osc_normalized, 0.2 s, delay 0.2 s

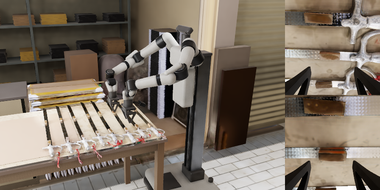R 471 -126 35, 0 1 -100, 2 100 1, 63. L 457 178 81, 1 1 -100, -1 100 1, 64. Camera 934 1689 819, -33 -88 -34, -94 35 0

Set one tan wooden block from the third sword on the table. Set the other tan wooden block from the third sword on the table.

[0.000, 0.000, 0.000, 0.000, 0.000, 0.000, -0.40, 0.024, 0.002, -0.040, 0.000, 0.000, 0.000, -0.41]
